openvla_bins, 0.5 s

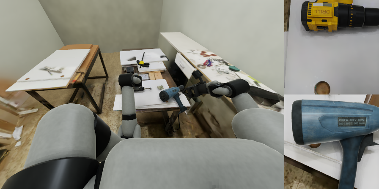R 307 -31 601, -34 1 94, 88 -34 32, 89. L -75 -57 641, -8 3 100, 99 -6 9, 89. Base. Camera 659, 1 -68 -73

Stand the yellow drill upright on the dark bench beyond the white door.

128 128 128 128 128 128 252 128 128 128 128 128 128 253 146 135 127
